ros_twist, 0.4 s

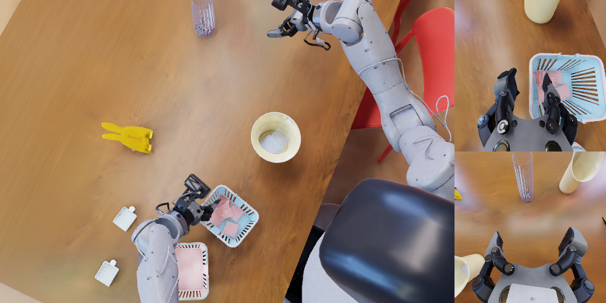R 539 -484 223, 78 13 -61, 17 -99 0, 121. L 401 36 78, -13 -76 -63, -99 7 12, 49. Camera 288 103 1368, 11 -16 -98, -81 -59 0

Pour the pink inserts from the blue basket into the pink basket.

right_twist: {linear: {x: 0.000, y: 0.000, z: 0.000}, angular: {x: 0.00, y: 0.00, z: 0.00}}
right_gripper: {position: 0.121}
left_twist: {linear: {x: -0.004, y: 0.001, z: -0.012}, angular: {x: 0.00, y: 0.00, z: 0.00}}
left_gripper: {position: 0.050}
